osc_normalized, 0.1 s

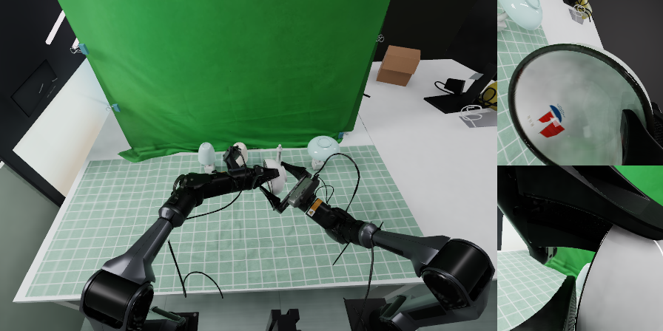R 340 -5 279, 68 73 10, 70 -68 21, 92. L 321 5 323, 33 -92 -22, -35 -33 87, 11. Camera -84 70 855, 64 0 -77, -3 -100 -2

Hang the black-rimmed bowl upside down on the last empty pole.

[-0.003, -0.001, -0.001, 0.000, 0.000, 0.000, -0.65, 0.000, 0.000, 0.000, 0.000, 0.000, 0.000, 0.94]
